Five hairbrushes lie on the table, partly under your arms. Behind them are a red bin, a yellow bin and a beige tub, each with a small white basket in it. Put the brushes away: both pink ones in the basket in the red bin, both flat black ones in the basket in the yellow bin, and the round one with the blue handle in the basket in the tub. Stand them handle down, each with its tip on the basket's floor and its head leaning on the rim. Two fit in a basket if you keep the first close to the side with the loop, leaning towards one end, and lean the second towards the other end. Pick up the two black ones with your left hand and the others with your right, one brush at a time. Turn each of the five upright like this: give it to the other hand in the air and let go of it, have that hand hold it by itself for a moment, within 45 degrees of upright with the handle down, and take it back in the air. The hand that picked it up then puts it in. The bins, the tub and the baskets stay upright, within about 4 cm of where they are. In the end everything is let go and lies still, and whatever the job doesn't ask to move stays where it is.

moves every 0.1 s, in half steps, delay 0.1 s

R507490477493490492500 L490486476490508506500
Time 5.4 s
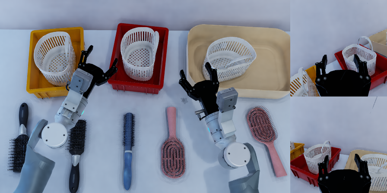C564 R536672354468494595595496532073e577682212 L473670363540496592589526463073e414675227

R513478455485480486500 L480474451478518511500
R516478467491486489500 L479474464488512507500
R512470465490486487500 L477466458487512510500
R510464450483478482500 L478456436475520513500
R509434445483474480500 L470424430477522516500
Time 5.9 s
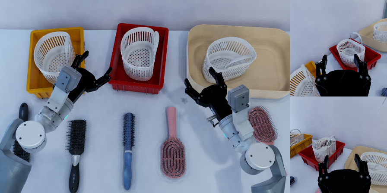C564 R538668345454509589588493546073e588677210 L469664353551514585581524447073e403670224

R507426449482474478500 L472416426477522516500
R503414454485474479500 L471406429479522515500
R501410455485474479500 L470404430480520517500
R503410454485474479500 L470404430478520518500
R504408456485474479500 L471404431478522518500
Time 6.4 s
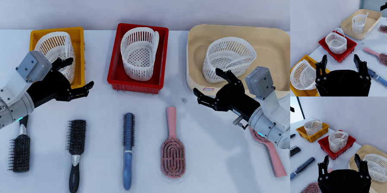C564 R538648329436536568570490571073e607661218 L463643330565544562563515423073e385651226

R505410457485474479500 L469406440481520516500
R507410461485476479500 L469412444483516515500
R506434475490484483500 L479442468491508508500e470420504
R507454489497490490500e527428519 L488466491500502504500e479446492
R504474491496494493500e522444506 L490490499
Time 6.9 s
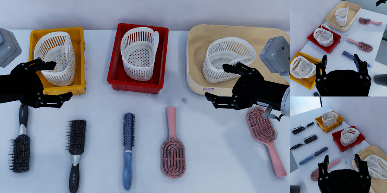C564 R538632320431553550554491584073e618643229 L459628318568557546551509414073e377633231

R507482496498496492500 L496492498498502501500
R500484493497496495500 L498494497
R501486495496498498500 L496494498e489472490
R501486495496496498500e511468498 L495494496499500503500e488468488
R504486495e512462497 L492494498
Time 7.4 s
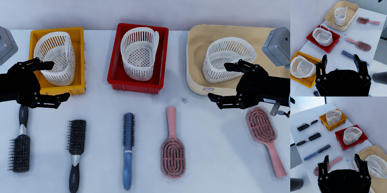C564 R538627318431557545550492587073e621634231 L458626317568558544550508414073e375628230

R508488498500498496500 L496494498
R503494498
hold
hold
hold
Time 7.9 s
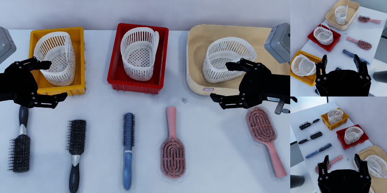C564 R539625317431559543548492587073e622629232 L457625316567559545550509414073e374626229

hold
R496514500503486493500
R491530501504474488500
R490536503506470487500
R489536504506466487500
R488536503505466485500
R486536504506466487500e490484534
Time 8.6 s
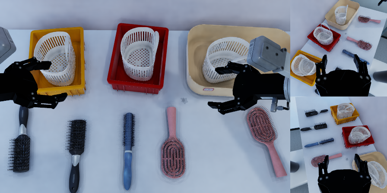C564 R537635317430566527520482596073e620628238 L457626316567559545550509414073e374626229

R486536504508466486500e490480534
R491536505507466484500
R488534503507464484500
R486536504506466487500
R490536503507468484500
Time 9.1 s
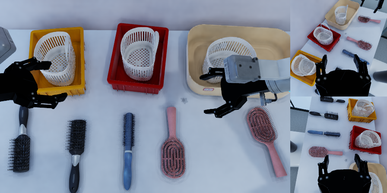C564 R534644317433573510488476596073e617624246 L457626316567559545550509414073e374626229

R491536505507466484500
R491534505507466484500
R491536505509466483500
R490536503509466483500
R490536503507466484500
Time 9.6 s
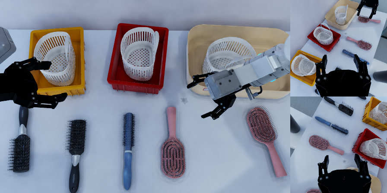C564 R532654318443582495455473585073e612611255 L457626316567559545550509414073e374626229

R491536505507466484500
R491538505507466484500
R490538503507466484500
R490538503506466483500
R489538504507466484500
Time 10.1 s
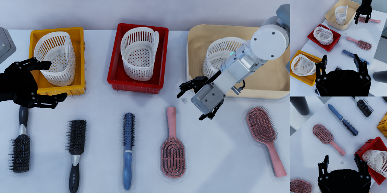C564 R530665319458590485427477564073e603602264 L457626316567559545550509414073e374626229

R489538504509466483500
R489538502507466484500
R489538502507466484500e447478529
R490538503507466484500e446478527
R490536503507466484500
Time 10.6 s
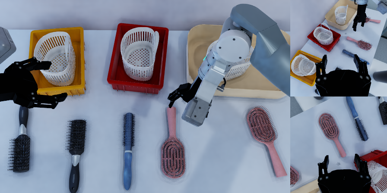C564 R527675320477596481408485537073e591598272 L457626316567559545550509414073e374626229

R492522502504480491500
R490522499502482492500
R494526501504480491500e459476513
R492524498502480492500e455470510
R501512502502486492500
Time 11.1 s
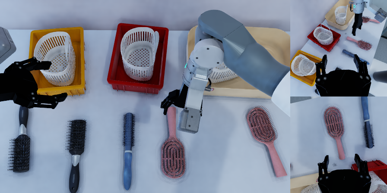C564 R525681320490598482402493516073e582595276 L457625316567559545550509414073e374626229

R497510502501490495500
R496514500502488496500
R495516499502488496500e467476503
R493516497501488495500e463472504
R501512502504486491500
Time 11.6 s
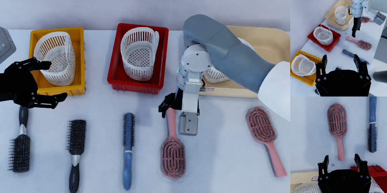C564 R525685320496598483400497505073e576592278 L457625316567559545550509414073e374626229

R498508501502492496500
R496502498
R496502498
R496502498
R496502498
hold
R496530493498500501474 L508510502507506500500
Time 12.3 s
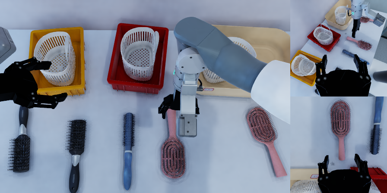C564 R525686321500599485400500501073e573591278 L457625316567559545550509414073e374626228

R493558488498498501474 L515522505519512500500
R494568482497498499484 L515532505519510500500
R493568481 L512538504517510501500
R494572482 L516540504522512501500
R496566481 L514538503520510502500
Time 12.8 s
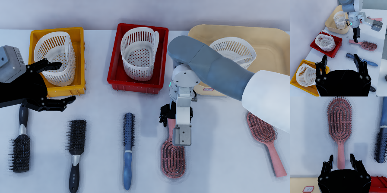C564 R523700319500599485400500500047e572598280 L462630318572550547541524412073e373626223

R498548485 L516544504523512503500
R498536489 L521546508529516501500
R499532494e508532502 L526554505531518500500
R501530495e508532502 L526556505530518499500
R497518495 L526554505530518499500
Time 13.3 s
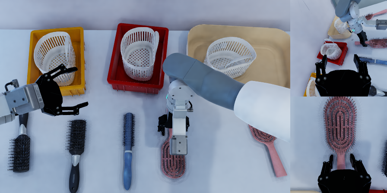C564 R523712316500599484400500499047e572605282 L468641320580536548526552419073e373629219

R499506498 L526552508530516499500
R499500503501500502460 L527550510530516499500
R499500503500500500460 L528548509530518499500
R500500500500500500467 L528546509531518498500
R500500500500500500480 L528546511531518498500
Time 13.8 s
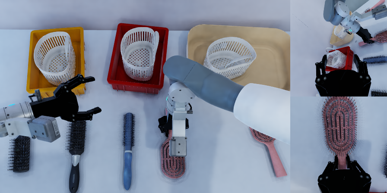C564 R523712316500599484400500500021e572607282 L474651321587524544514573433073e377640221

R500500500500500500480 L528546511531518498500
R500500500500500500480 L529542513533516497500
R499474498 L529540513533516497500
R497448499 L529540510531518498500
R489432504503496501490 L529540513532518499500
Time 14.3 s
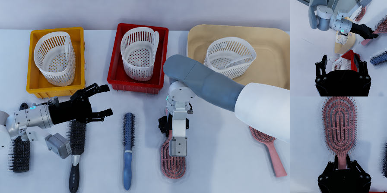C564 R523709315500599483400500500021e572605281 L481663323594511533504591458073e387654227

R483428503503494501490 L530538515534516498500
R474430499500492500490 L532536514533516497500
R468434501500490500490 L530534515530516496500
R479460503503494501490 L518516515519510496500e535514531
R481466504503496501490e476464495 L514508512513506495500e508492533
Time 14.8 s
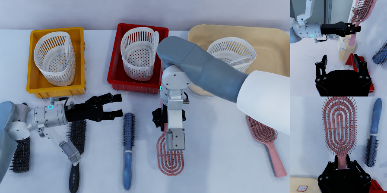C564 R517693315501599483400500494021e570596280 L488674324598504520499599486073e401665235

R478466499500494500490e469460495 L511518507517508501500
R479464503502494499490 L513518506514508501500
R489474504502496499490 L511508507509506499500
R490480503 L508504505504504500500e492482521
R488480503502498499490 L507502503e486480515
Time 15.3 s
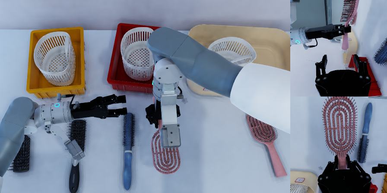C564 R513686314501599483400499490021e566590279 L490677325599500515500600497073e403663241

R488482503 L500504504504500502500
R489484502500496500490 L499502503
R492486502 L499502503
R490486503e485482495 Le483476515
R492484502503498501490e487482494 L502502503503502501500e479470519
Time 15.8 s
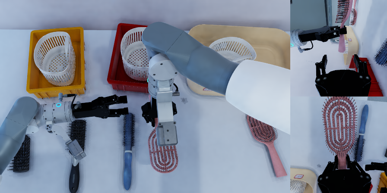C564 R510682314501598483401499488021e563588279 L491678325599499514501600498073e401660244

R498488504 L499504503
R498496501 L499500503
hold
hold
hold
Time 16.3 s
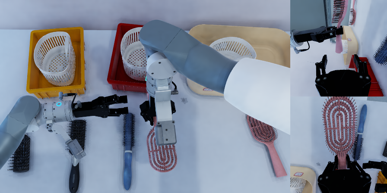C564 R510681315502599484401500487021e562586278 L491678326599501513499600499073e399658245

hold
hold
hold
hold
hold
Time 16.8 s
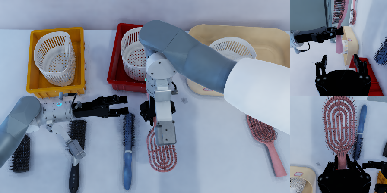C564 R510681315502599484401500487021e562586278 L491678326599501513500600500073e399657246

L531500505499498498478
L559502509499496498478
L569500503500500496487
L567500502e523500526
L569502506500500496500e524496528
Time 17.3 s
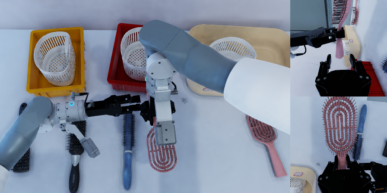C564 R509681315502599484401500487021e562586278 L502679328599499516501600499051e403659248

L556498504
L542496500
L522498501500500500460
L509498499500500500460
L503498498500500500463
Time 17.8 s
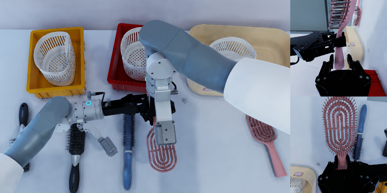C564 R509681315502599484401500487021e562586278 L510679329599498516502600499032e407659252

L503500498500502500476
L503502498500502500476
L503502498500500500476
R499474503498500501540 L502500496
R500446507498500501540 L502502496
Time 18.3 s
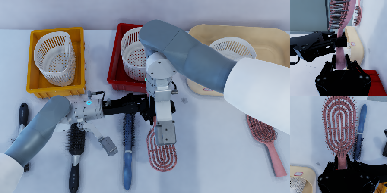C564 R510680314502599484401500487024e562585278 L510678329599498516502600500026e407659252

R501432518497508507540 L497502499493500500490e492488507
R507430519494516513525 L496498500488502500490e490484511
R511450519494514510511 L495496503494502501490
R514472515492516514500 L495494503487500498490
R512484509486522520500e528504497 L495496499476502498490
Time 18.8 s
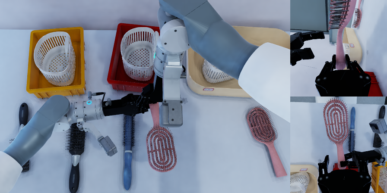C564 R509665317491597478401490497071e565581276 L510679329599499515503600492026e406657253

R521486511483528522500e536510497 L492494498474502499490
R521488511484528521500 L491492501474502499490e484474512
R522488513486528523500 L492492498473504498490e484470516
R518488510484528524500 L492492498474504499490
R519488512483526522500 L491494501474502499490
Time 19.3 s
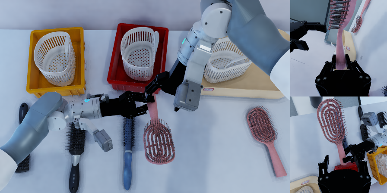C564 R512660319464588470407470523072e574584275 L509678328599500513505594466026e403653255

R518488510483526522500 L493494500474502499490
R518488510483528522500 L493492497472504500490
R518488510484528524500 L493492500472504500490
R516488511484528524500e551534488 L491492501474502499490
R514486508481526523500e550536486 L491494501474502499490
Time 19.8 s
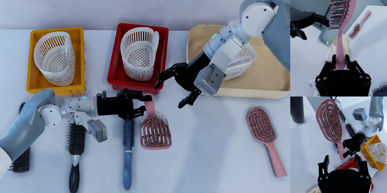C564 R515656323439573470425457550072e585590273 L507677327599502510505581442026e401648258

R512486504482526525500 L493494500474502499490
R516488507484526524500 L493494500474502499490
R515488505482526525500 L493494500471502499490
R513488506481526523500 L493492500471502499490
R515488505481526523500 L493492500474502499490
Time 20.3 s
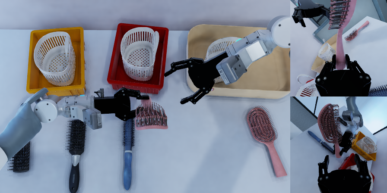C564 R518650325418553478450452572072e596596268 L505676327600502508505563422026e400645259

R516488507484526524500 L492494498474502499490e498502497
R514488503481524523500 L492494498473504498490e500504496
R511486503478524522500 L493492500470502497490
R500482500474520523500 L495494499471502499490
R493478497470514520500 L493490497473502498490
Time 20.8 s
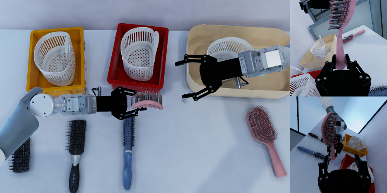C564 R521645328405530492480458589072e605601262 L503675327600503505503540408026e399644259

R487474494467508519500 L493492500471502499490
R485472495467508519500 L493492497473504498490
R491488493481504511500e510518494 L496494500485502498490
R492490495485504509500e509518492 L497494502487500498490
R491482496479504512500 L497492499483502499490
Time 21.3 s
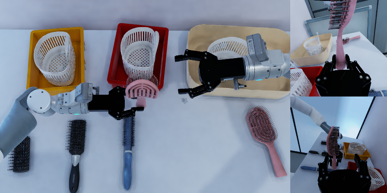C564 R518638328401514495492478597072e607604260 L501674326600502503502519402026e399644259

R490484494481504511500 L497492499483502499490
R492492495488502507500 L498492501490500499490
R495494496490502506500 L498494501492500498490
R493492497488502507500 L496492500490500499490
R492490495486502508500 L496494500490502499490
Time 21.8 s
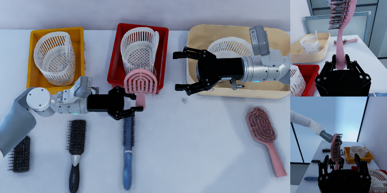C564 R517634328400505498497491600072e608605259 L501674326600502502501507400026e399643259

R492490495486502508500 L497492499489502497490
R495494496487502505500 L499492503492500498490
R498500497494502501500 L501492502
Re504510495 L503492501
Re503510498 L503492501
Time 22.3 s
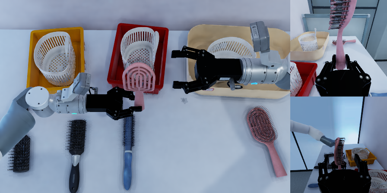C564 R515632328400500500500499600072e609606259 L500674326600501501501500400026e399643259

L501492502
R498502497 L501492502
L503494501
hold
hold
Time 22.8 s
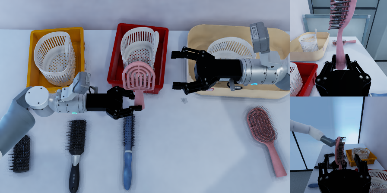C564 R515632327400500500500499600072e609607258 L500673326600501501501500400026e399643259

hold
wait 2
R472504503489498504500
R440506505478496506500
R453508503484496505500
R459502501
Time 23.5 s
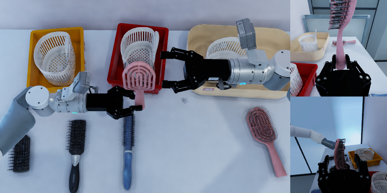C564 R507633328400497498497509600072e606608262 L500673326600501501501500400026e399643259

R450500502
R448496494
R459498494e490512511
R480498498500498500460e496512505
R495498499498498501460
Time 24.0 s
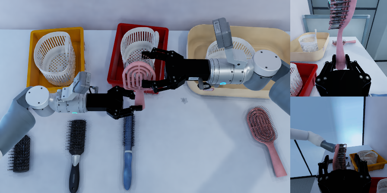C564 R498633328400497498498510600065e603609265 L500673326600501501501500400026e399643259

R500498500500500500460
R500500504500500500460
R500500504500500500466
R499500503502502499466
R501500502502502499466
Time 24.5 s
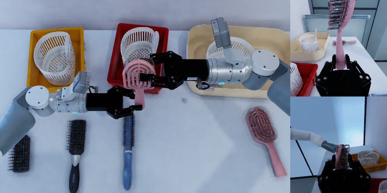C564 R498633328400497497497510599035e603609265 L500673326600501501501500400026e398643259

R502476511499504498490 L470500497501502502540
R503452521495510496490 L440500496501502502540
R503438524498512497471 L421504508502498503540
R500462535496518493471 L418508507510504513520
R500490551491526489471 L420510503517510520506
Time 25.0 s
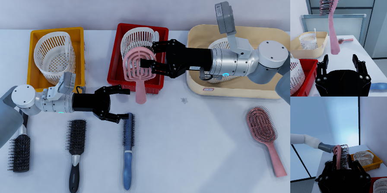C564 R498625333400500506506513599030e605605263 L490673324600503497497503400069e396641258

R500500535493520492490e508498493 L442504509514506515500
R500504539491520493490e506502494 L451508508515508517500
R501508556488528491490 L449514500521514523500
R499510561487532487490 L443508506524514525500
R497508558487532487490 L442508504524516525500e496392537
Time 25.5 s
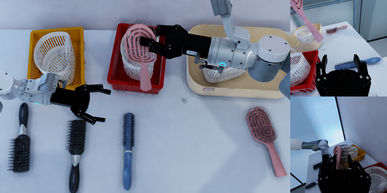C564 R499627348405511531532521592030e605603262 L476675323597521487483518403072e394634259

R498508559488532488490 L438508505525516530500
R496508560489532486490 L433510505527518533500
R495510559489530486490 L437502507526518529500e517406525
R495506559488530488490e476498522 L442504504525518530500
R498506564487532487490e469502526 L442506504525518530500
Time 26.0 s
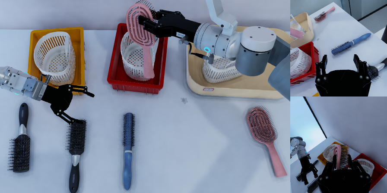C564 R500631365422527556562526574030e601598265 L462678322586547479461532413072e395611266

R497506565488532488490 L445504505524516525500
R496508563488532488490 L445506502523516523500
R498508564487532487490 L444504501523516523500e481484479
R497504565489532486490 L442504500523518526500e479488480
R498504567490532487490 L445500502521516523500
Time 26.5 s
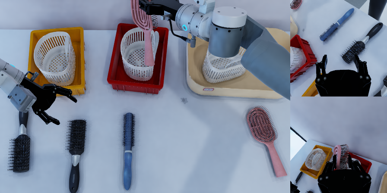C564 R501634383447544572585525547030e588597273 L447681321566571477437536431072e394603265

R497506565490532487490 L445502502519518524500
R500508567489534486490 L442504500518518526500
R497518565487532487490e397530534 L441506498518518526500
R498526564488532488490e383544530 L441504498518518526500
R497554534491522496490 L451504499515516521500
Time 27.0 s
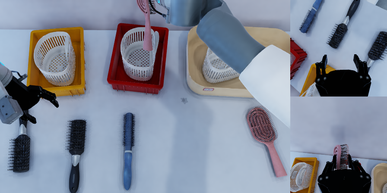C564 R502638400477557579597516517030e567599281 L432683321542589481418528450072e391598261

R495568508496510498490 L462500499514512515500
R502576499498506497490 L464502498511510514500
R501552497 L477500500508506509500
R500552493e510536501 L475502501509508511500
R504556491e517540501 L462504499512512516500
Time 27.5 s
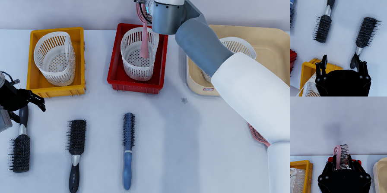C564 R502652402485560579599514508030e558607284 L422684320525596486409519464072e388596257

R501566486 L464504498511510514500
R503550489 L469502500510510513500
R502540492 L471504499510508513500
R503532493 L476502498511508510500
R501526495 L480502498507506508500
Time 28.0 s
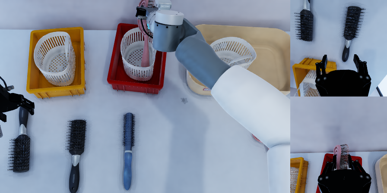C564 R503665400485560578599514508030e561614284 L413685320509599493403507476072e385596253

R501520495 L486502499506504506500e497492490
R500516496 L487502501506502506500e498490492
R501514497 L483502499504502507500
R501514497 L483504499503504505500
R501516497 L485504498505504504500
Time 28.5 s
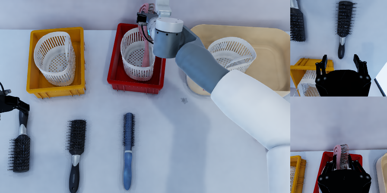C564 R503669399485560578599514508030e562616284 L409685320502600498402502481072e383595250

R498514497 L487504498505502504500
R498508497 L495502499
hold
hold
hold
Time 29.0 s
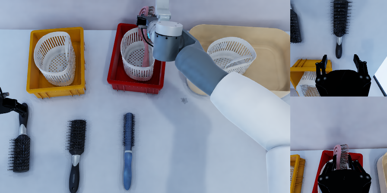C564 R503672399485560578599514508030e562617284 L407686319499600500401499483072e382596249

hold
hold
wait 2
R500498500500500500540 L500530500500500500475
R501498502500500500540 L497560499499502498475
R500498500500500500537 L498568492496502498484
